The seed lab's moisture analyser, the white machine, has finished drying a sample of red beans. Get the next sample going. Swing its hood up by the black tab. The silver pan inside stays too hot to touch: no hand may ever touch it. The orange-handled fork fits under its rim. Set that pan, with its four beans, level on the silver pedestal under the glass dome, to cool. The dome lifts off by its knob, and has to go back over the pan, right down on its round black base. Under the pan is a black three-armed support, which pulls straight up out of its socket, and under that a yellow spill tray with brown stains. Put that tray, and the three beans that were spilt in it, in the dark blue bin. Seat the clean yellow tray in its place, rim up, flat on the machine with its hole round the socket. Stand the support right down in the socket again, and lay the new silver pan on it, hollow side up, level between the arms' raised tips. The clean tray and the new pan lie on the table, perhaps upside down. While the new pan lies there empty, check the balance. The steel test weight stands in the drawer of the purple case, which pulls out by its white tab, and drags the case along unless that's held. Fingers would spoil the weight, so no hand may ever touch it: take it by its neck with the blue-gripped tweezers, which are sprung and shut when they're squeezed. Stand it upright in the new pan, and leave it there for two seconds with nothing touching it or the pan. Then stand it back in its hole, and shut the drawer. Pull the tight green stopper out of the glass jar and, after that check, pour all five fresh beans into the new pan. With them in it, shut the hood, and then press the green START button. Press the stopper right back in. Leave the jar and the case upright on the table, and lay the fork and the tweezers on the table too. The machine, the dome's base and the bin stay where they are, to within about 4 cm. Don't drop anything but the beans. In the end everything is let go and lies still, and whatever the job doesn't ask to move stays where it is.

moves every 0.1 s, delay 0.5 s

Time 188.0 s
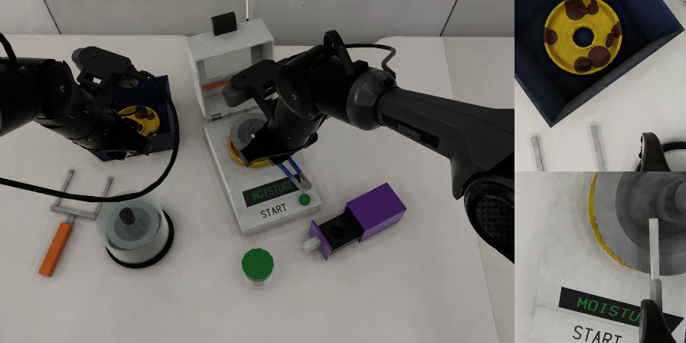C560 R502656343488598513582502558023 L447647343512594532592501461031

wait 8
R499501504497500499500
R499503507495500498500
R500503506494500498500
R501504503495500498500
R500504503496500498500
R499503505497500499500
R499501506
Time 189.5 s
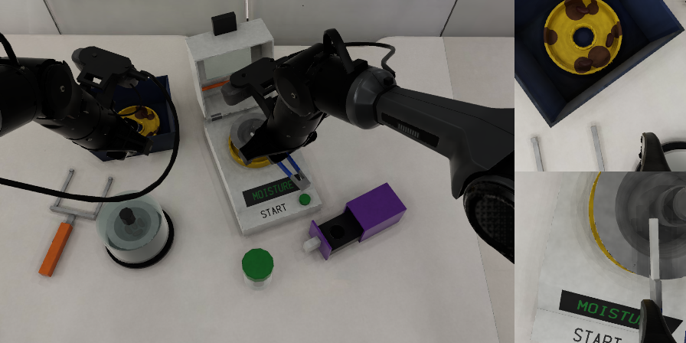C560 R501656345488598513582502558023 L447647343512594532592501461031

R499500505
R500501503
R501502501
R502502499
